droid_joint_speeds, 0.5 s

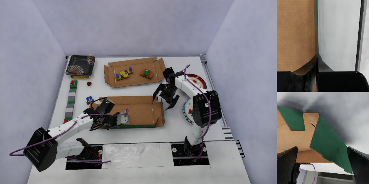R joints 17 102 74 -60 -14 51, 272 -155 81, -3 23 -97, -56 -81 -17, 92. L joints -40 68 33 -30 29 44, 144 112 45, -1 -61 -79, -100 0 1, 2. Camera -158 4 953, 51 -2 -86, -3 -100 1

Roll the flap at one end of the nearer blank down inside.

[0.38, 0.19, 0.34, -0.16, 0.16, 0.39, 0.00, 0.01, 0.00, 0.00, 0.00, 0.00, 0.01, 1.00]
